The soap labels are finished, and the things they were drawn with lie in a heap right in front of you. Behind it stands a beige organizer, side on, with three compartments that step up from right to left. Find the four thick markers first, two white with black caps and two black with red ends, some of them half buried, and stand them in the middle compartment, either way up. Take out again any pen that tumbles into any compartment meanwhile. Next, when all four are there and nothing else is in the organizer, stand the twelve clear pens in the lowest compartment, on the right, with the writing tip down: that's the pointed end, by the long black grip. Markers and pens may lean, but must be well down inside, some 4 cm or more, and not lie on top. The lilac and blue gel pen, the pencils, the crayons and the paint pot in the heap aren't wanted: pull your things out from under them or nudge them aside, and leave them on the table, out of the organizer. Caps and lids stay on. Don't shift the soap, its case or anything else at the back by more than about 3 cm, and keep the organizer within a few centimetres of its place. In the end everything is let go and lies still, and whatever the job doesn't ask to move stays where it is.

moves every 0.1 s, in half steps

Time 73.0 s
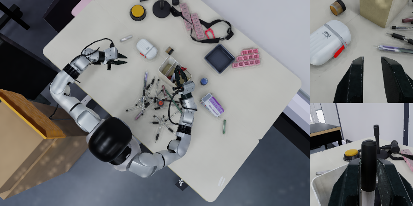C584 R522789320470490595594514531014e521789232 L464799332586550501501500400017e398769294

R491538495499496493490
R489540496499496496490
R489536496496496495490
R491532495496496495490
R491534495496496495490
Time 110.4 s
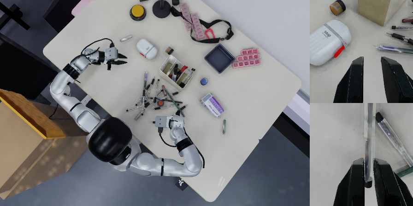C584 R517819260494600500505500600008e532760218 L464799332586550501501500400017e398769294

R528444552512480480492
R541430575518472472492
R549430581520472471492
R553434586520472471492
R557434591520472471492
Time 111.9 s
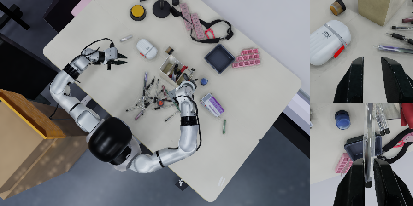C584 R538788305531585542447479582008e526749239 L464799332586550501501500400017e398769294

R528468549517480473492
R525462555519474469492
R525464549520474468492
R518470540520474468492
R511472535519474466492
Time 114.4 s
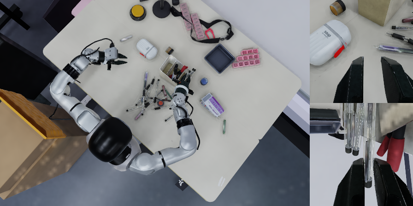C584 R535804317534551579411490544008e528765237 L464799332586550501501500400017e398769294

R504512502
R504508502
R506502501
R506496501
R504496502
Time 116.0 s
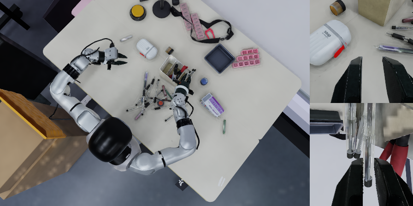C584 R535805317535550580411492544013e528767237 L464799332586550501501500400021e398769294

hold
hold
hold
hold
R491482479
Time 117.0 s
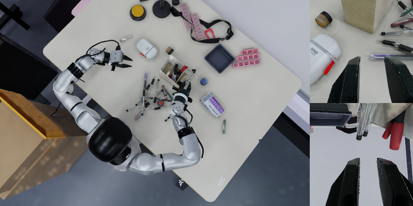C584 R533797307536550579412491546016e532761228 L470799327586550490487503401023e402771297

R492496481491518530500 L542524450510536510500
R501498476488526539500 L552522447516542507500
R502500475489526540500 L546528446519542510500
R501500473489526540500 L539532450522542511500
R500500474489526540500 L539530452523542509500
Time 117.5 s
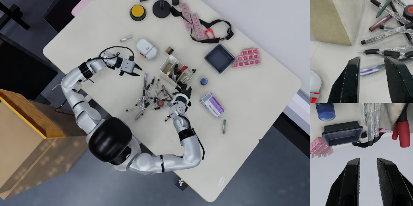C584 R534797302535565568426475563016e532759226 L481803317578556472458514411023e409775301

R501500473488526541500 L537530457523542509500
R503500472488526541500 L533528462525542511500
R504500471488528541500 L529528469526540510500
R504500471489528540500 L524530470526540510500
R503502469489528540500 L523528471526540510500
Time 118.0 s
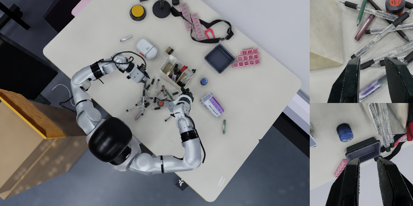C584 R535797296528579555449464578016e532757224 L489808309564567461432525431023e418778304

R504500471489528540500 L522526474528540508500
R503502469490528542500 L519524479528538508500
R504502468490528542500 L517524480528538508500
R503502466490528542500 L514524483528540508500
R503504466488528541500 L513524484529540507500
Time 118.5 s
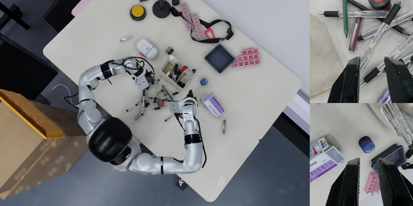C584 R537797289515589544477460589016e532756222 L493812305548578460414532460023e427778306

R505506465488528541500 L511522488530540509500
R505506465489528543500e501512486 L510520490530540509500
R503506463490526542500e502512483 L508520491529540507500
R502502465490526542500 L505520493529538507500
R502498465492526540500 L503518495529538507500
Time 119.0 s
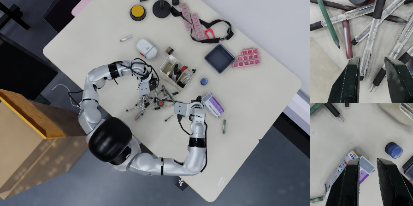C584 R539798281498594534507466594016e532757219 L495817303533588466406532493023e434777306

R503504463490526542500 L502516496531540506500
R505506462490528542500 L502512499521528503500
R505504462490528542500 L502506499510514502500
R504504461490528542500 L503500497503504500500e505484503
R504504461490528542500 L505496496e504482505
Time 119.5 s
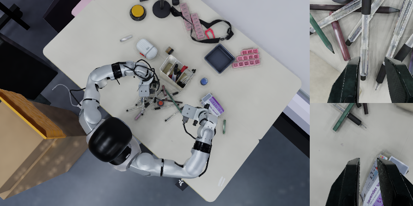C584 R541800273479593528535480592016e532758216 L494819303526592472405530509023e437776307

R503504463492526540500 L505496493
R504504468494522534500 L505498491
R504502473496518529500 L505496496
R500500484500510518500 L503496497
R500498487500508516500e499490496
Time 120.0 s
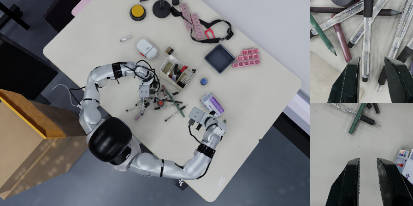C584 R543800267466590528550492586016e532759215 L495818302526592471405530510023e437775307

R497500487500508516500e499488496
R499506480495510519500
R499510480495510519500
R500504482497510518500 Le503488503
R497504487497508515500 Le503488503
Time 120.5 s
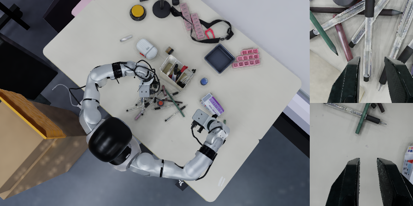C584 R544801264460587529557499582016e532758214 L495818302527592472405531510023e437774307

R496502493499506511500
R496502495501504507500
R495504497
R495502497
R495502497
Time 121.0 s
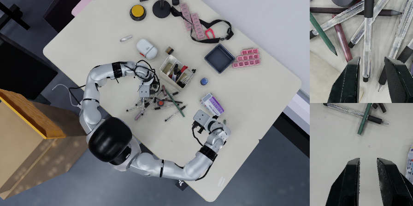C584 R544801263458586530558501581016e532758214 L495818302527592471405530510023e437773307

R497500497
hold
hold
hold
L510520500
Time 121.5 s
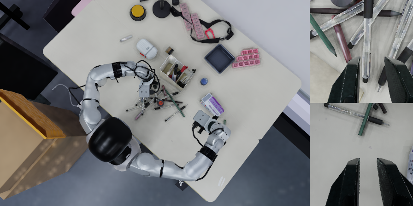C584 R543801263457585530559501581016e532758214 L495819302527592471405531510023e438774307

L520542496
L520554499
L513554503
L507544502
L505536503
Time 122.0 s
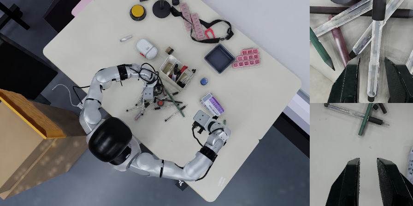C584 R543801263457585530559501581016e532758214 L499828301527592471405531509023e442777305

L501524502
L498514501
L497508500
L497506497
L497506497500502503477
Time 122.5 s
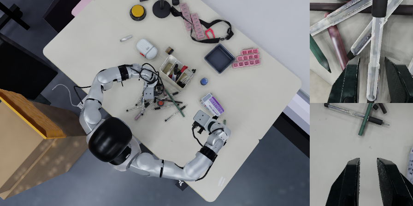C584 R543801263457585530559501581016e532758214 L500829302527592471405531509017e443778305

L497504497500502503477
L497504500501502502490
L497504500501502502492
L497504500501502502492
L499502498500500503492
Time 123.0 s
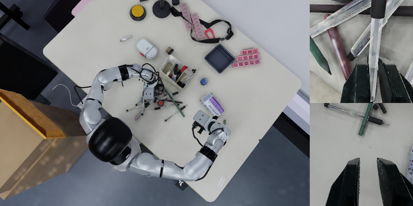C584 R543801263457585530559501581016e532758214 L500829301527592471405531510009e443778305

L494484492
L489468486
L489434481
L495408481
L501428486498500494492
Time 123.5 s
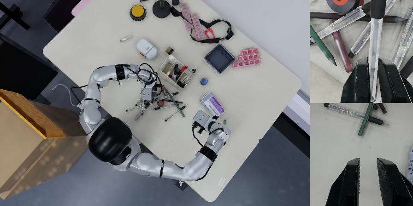C584 R543801263457585530559501581016e532758214 L496820300524593472404528510009e440774307

L505462488498502494492
L506486495
L506488501
L506488501
L506488501
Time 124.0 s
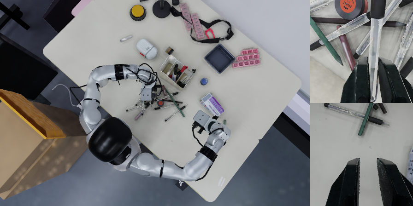C584 R543801263457585530559501581016e532758214 L496818298525593471405529511009e439773307

L506492501
L504494502
hold
hold
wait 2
L512470498515502496492
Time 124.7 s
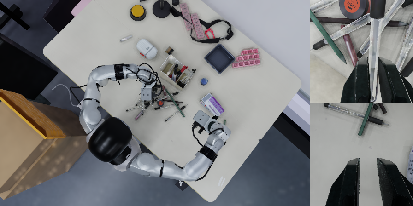C584 R543801263457585530559501581016e532758214 L497816299526592472405530511009e439772307

L525438495529504491492
L536424496541506490492
L539426504544506490492
L546434514545506491492
L548438520545506491492
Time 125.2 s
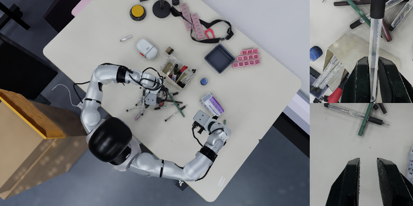C584 R543801263457585530559501581016e532758214 L507799298534594497410533527009e445763307

L549448527543504493492e539448488
L549454534545502491492e537448485
L550464539543502493492
L549468540543504493492
L549470543545504491492
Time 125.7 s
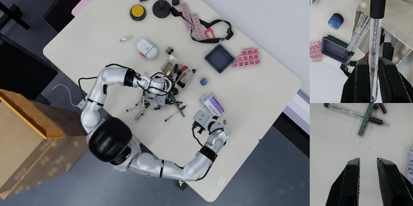C584 R543801263457585530559501581016e532758214 L518788303541588525414529542009e454754303

L547472544546504490492
L545476545547504487492
L543478545547504487492
L539482541548504489492
L536484537548504489492
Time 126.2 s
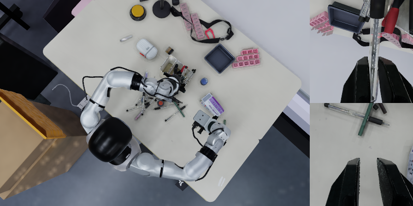C584 R543801263457585530559501581016e532758214 L528784310550572548419520555009e459752300

L531488537548504489492
L528490534549504488492
L523494531549506488492
L519498526548506486492
L514514517538506489492
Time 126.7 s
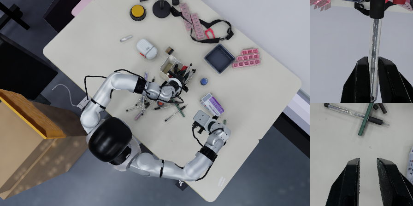C584 R543801263457585530559501581016e532758214 L533784315558549565423507563009e462755298

L510526510528504493492
L505534506515500496492
L503534503509500498492
L500548500506500498492
L499556498506500498492
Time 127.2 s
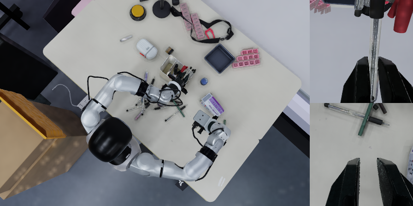C584 R543801263457585530559501581016e532758214 L534794315559544567424504565009e463762298

L499550498506498498492
L500538500507498496492
L501530502506500498492
L501528502506500498492
L500522500
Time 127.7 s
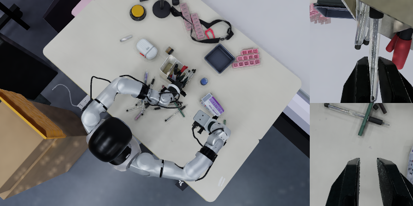C584 R543801263457585530559501581016e532758214 L533803313559543568423504564009e464768296

L498518501
L500514503
L501514502
L502514499
L500514500
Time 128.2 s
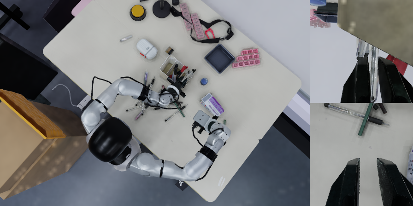C584 R543801263457585530559501581016e532758214 L533807313559543568423504564009e465771295

L500508500
hold
hold
hold
hold
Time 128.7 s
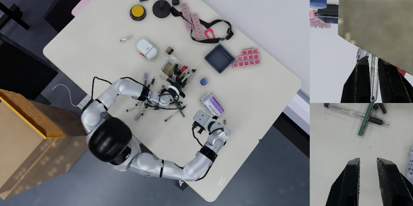C584 R543801263457585530559501581016e532758214 L533808313559542568423504564009e465772295

hold
hold
hold
hold
hold
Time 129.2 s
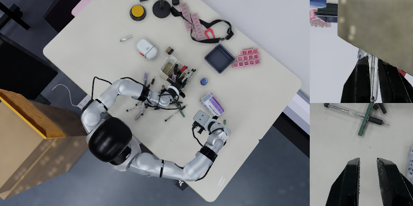C584 R543801263457585530559501581016e532758214 L533808313560541569424503565009e465772295

L500502500500500500514
L500502500500500500508
hold
hold
hold
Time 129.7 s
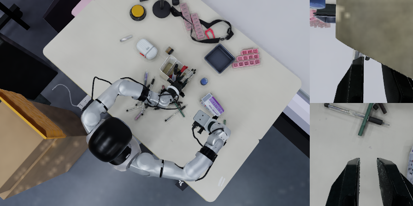C584 R543801263457585530559501581016e532758214 L533808313559541569423503564016e465772295

hold
hold
L486482483
L472466466
L463460453494502502505
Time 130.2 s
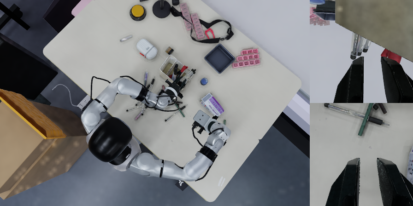C584 R543801263457585530559501581016e532758214 L530805311559541569423502564017e463770296

L461466449491504505505
L458484462482502515500
L456500472471502524500
L451512476466502531500
L449516472463504531500
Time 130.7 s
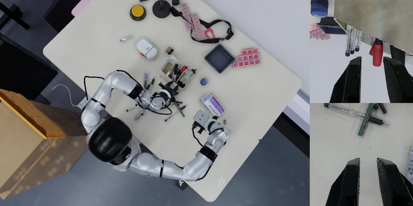C584 R543801263457585530559501581016e532758214 L520803305552560561423502564021e458764301

L447520471463506531500
L449522472463504531500
L450526471463506531500
L450528474463504531500
L451530476463504531500e481482508
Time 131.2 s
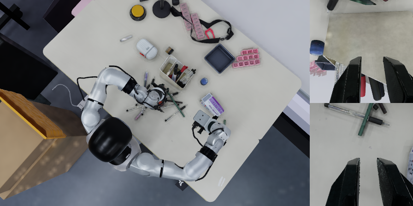C584 R543801263457585530559501581016e532758214 L509808301536583542424501564021e452760305

L456532475465504529500e487486506
L469522481475502520500
L476522486477502519500
L481522490478502518500
L481522493477500519500
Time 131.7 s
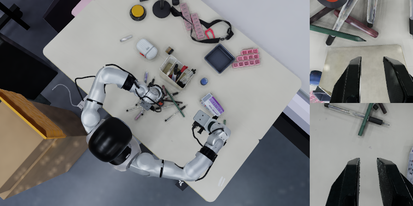C584 R543801263457585530559501581016e532758214 L503813299523594526425500566021e451759305

L484516493483500514500
L488516492485500513500
L491516489483502511500
L492518491482500513500
L492516491483500514500
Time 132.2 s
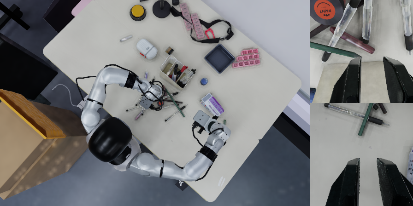C584 R543801263457585530559501581016e532758214 L501817298514598517425499566021e452760305

L494516492483500514500
L495510494486500509500
L496504495491500505500
L496500493
L498500494
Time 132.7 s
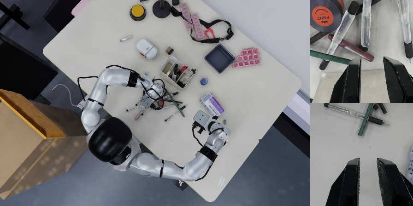C584 R543801263457585530559501581016e532758214 L500819298509599512425499566021e453761304

L498500494
L498500494
L499500496
hold
hold
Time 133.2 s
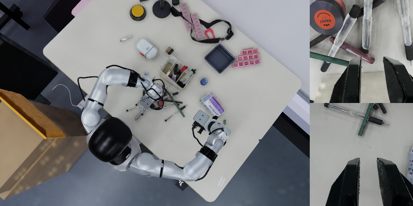C584 R543801263457585530559501581016e532758214 L500819297509599510425500566021e454761304

hold
L500514497491500508500
L502528496480500517500
L502542496477498519500
L498546501480498519500
L497540505489498512500
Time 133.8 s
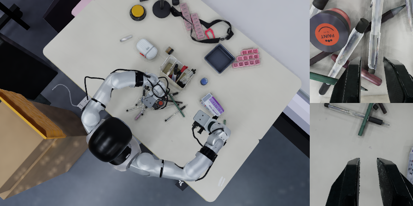C584 R543801263457585530559501581016e532758214 L501826295498600497425501566021e459766300

L496532508495498507500
L495526509
L497524505
L497514505
L498508504
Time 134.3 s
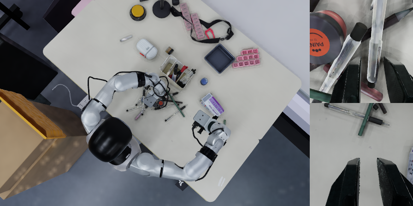C584 R543801263457585530559501581016e532758214 L500831296497600494424501565021e461769298

L498504504
L498502504
L497502503503502500479
L497502503503502500479
L498502501503502500492
